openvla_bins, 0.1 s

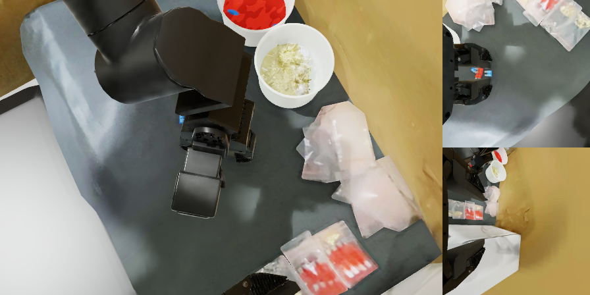R 104 166 688, 68 -32 66, 57 79 -21, 82. L -4 2 1000, 0 25 97, -98 -19 5, 23. Camera 985, 0 -25 -97

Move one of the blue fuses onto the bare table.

128 128 128 128 128 128 255 128 128 128 129 127 128 26
